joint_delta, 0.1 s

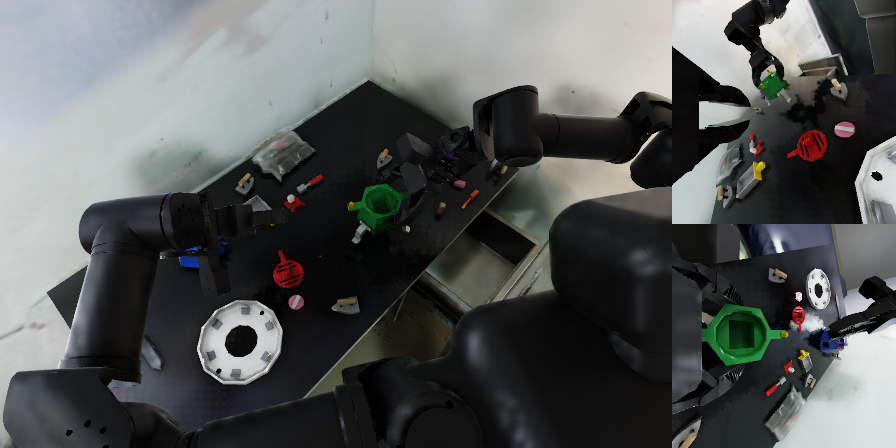R joints 91 -152 -95 -103 -64 47 25, 431 121 90, 2 67 -74, 100 2 5, 84. L joints 56 90 67 -100 -82 -60 37, 417 335 148, 34 -75 -56, 47 66 -59, 23. Camera -29 326 767, 54 -12 -83, -21 -98 1

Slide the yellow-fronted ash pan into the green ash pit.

R512490498516493500494459 L500500500500500500500501
